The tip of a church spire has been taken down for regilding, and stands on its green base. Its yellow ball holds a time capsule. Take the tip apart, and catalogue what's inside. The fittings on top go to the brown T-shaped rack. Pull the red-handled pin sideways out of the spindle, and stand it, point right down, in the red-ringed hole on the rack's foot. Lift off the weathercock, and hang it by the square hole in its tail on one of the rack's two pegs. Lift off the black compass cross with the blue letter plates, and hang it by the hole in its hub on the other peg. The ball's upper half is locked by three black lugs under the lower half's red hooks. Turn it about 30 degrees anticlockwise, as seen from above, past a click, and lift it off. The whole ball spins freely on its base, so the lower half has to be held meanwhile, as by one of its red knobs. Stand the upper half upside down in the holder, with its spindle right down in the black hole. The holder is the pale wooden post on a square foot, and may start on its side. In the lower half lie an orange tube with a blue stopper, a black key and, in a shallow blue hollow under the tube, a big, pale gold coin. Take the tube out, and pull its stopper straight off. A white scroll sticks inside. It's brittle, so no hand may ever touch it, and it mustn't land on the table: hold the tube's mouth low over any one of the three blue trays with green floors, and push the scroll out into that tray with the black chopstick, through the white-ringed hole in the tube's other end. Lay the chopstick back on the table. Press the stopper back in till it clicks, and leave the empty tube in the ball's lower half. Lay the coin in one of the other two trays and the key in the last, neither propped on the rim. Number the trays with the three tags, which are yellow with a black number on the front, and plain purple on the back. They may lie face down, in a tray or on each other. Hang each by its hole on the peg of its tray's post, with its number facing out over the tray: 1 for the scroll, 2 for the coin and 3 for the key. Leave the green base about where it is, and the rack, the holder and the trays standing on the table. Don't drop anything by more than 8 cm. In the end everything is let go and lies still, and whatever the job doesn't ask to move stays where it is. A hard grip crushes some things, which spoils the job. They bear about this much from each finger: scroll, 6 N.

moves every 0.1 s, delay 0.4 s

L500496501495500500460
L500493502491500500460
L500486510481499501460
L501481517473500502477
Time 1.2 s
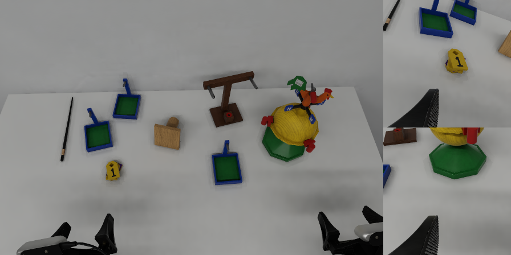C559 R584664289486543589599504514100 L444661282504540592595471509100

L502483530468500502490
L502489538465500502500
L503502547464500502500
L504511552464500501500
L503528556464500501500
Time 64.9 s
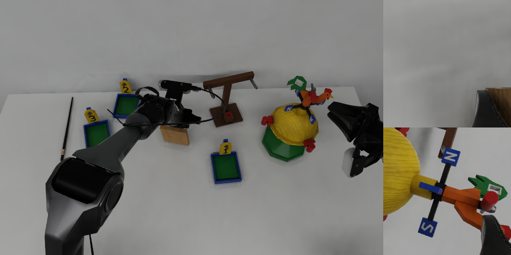C559 R575630336442524578466406504022 L493682363522585549596491472032

L493462499535493491490
L487470498534492494490
L484478499534491496490
L485489499529491499490
L487500498524492501490
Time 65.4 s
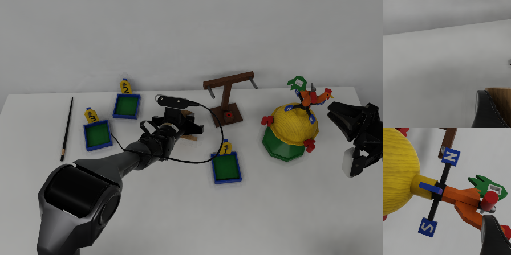C559 R575630336442524578466406504022 L495678363529553580595489472032

L492505498516495501490
L496504499511497500490
L501501501506499499490
L502502501503500500490
L502502501
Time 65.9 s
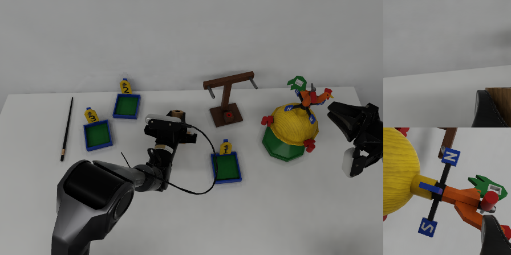C559 R575630336442524578466406504022 L489676362520519596598498480032

L503501501
L503501501
L503502501
L502501501
L502501500
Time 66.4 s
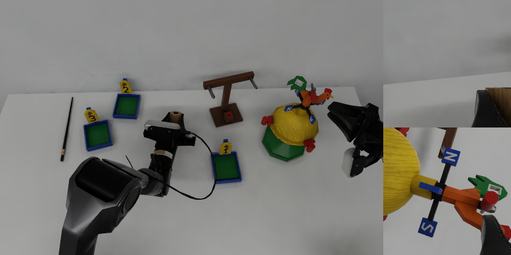C559 R575630336442524578466406504022 L488676362518512598598500481032

hold
hold
L501501499499500499509
L500501497
L500502494499500500500
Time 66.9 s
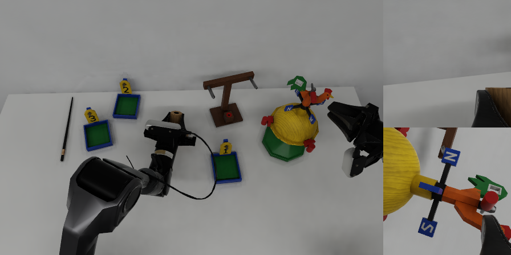C559 R575630336442524578466406504022 L488677362518512598598501481032

L499502492498501501500
L498503489498501502500
L497504486497501502500
L497504485496501502500
L496505485496501503500
L496506485496501503500
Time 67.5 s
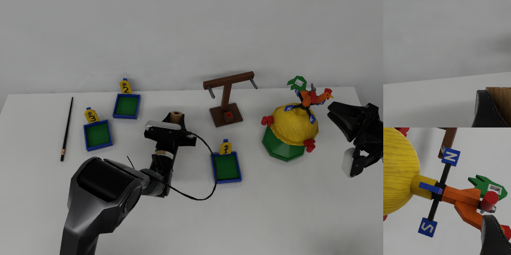C559 R575630336442524578466406504022 L488677362518512598598500482032

L496507485495501503500
L495508485495501503500
L495508486495501503500
L495509487495501504500
L495509487495501504500
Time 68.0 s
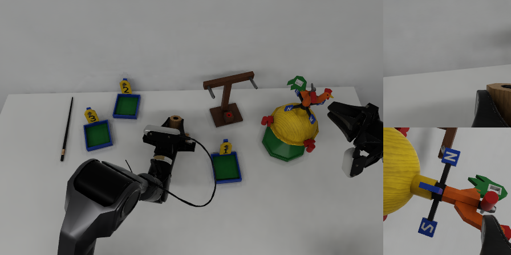C559 R575630336442524578466406504022 L488677357519514597598500481032

L495509488496501504500
L496508490496501503500
L496507493496501503500
L496507494497501503500
L497506495497501503500
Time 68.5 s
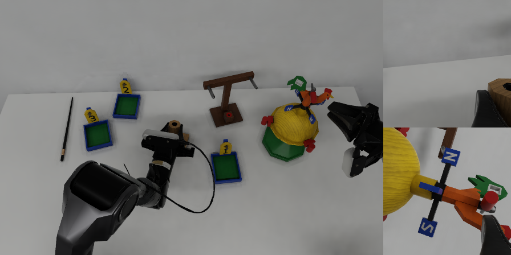C559 R575630336442524578466406504022 L487678353520517596598501480032

L496506495497500503500
L496506495497500503500
L497505496497500503500
L498504498498501502500
L498503499
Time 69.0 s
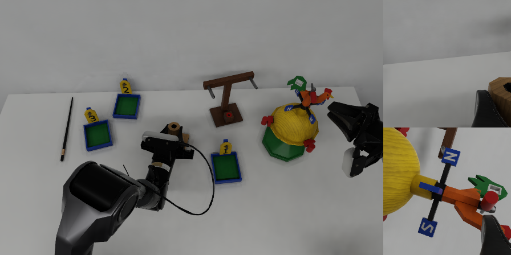C559 R575630336442524578466406504022 L487678352520518596598501479032

L499503499
L499503500
L499502500
hold
hold
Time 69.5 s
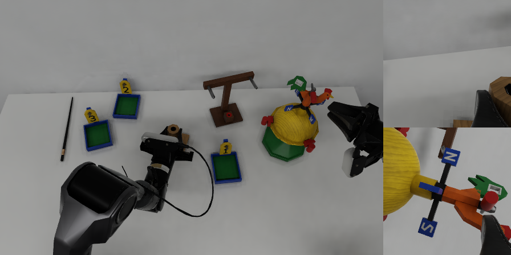C559 R575630336442524578466406504022 L487679351521520596598502479032

hold
R500500500500500500508 L500501500500499500514
R500500500500500500508 L500501500500499500512
L501497502501499499505
L501490504504499498500
L501489504504499498500
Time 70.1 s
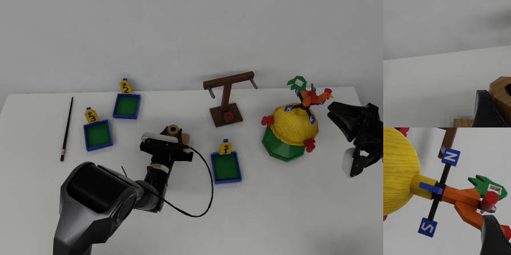C559 R575630336442524578466406504024 L487680351521521595598503478035

L501490504504499498500
R500500500 L501488501503500498500
R499501500 L501487498503500498500
L499479493503501498500
L498471488504501498500
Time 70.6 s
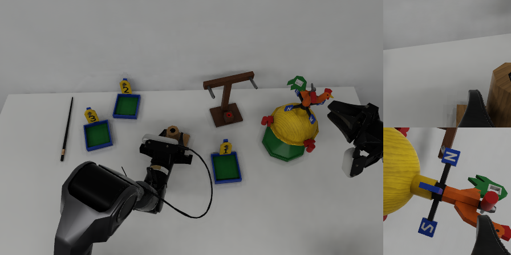C559 R575630336442524578466406504029 L486682350520524595598504478044

L498463485505502497500
L499458485506502496500
L499464487506502496500
L501473489505502497500
L501485493502501498500
